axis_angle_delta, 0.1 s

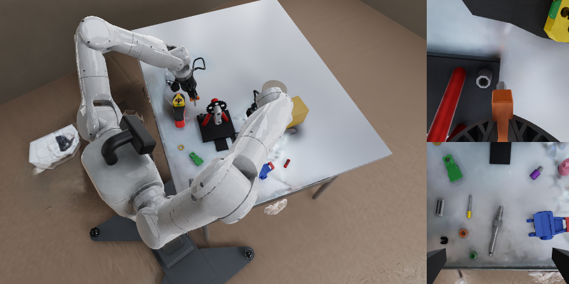R 391 -122 334, -5 21 -98, 94 -32 -12, 89. L 428 296 158, 19 -11 -97, 30 95 -5, 14. Camera -6 -449 1199, 30 41 -86, 81 -59 0

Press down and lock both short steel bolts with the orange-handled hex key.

right position: 0.0 0.0 0.0; rotation: -0.74 -0.56 -0.38 0.1
left position: -0.2 1.3 0.8; rotation: -0.45 0.06 0.89 2.2; gripper: 0.0
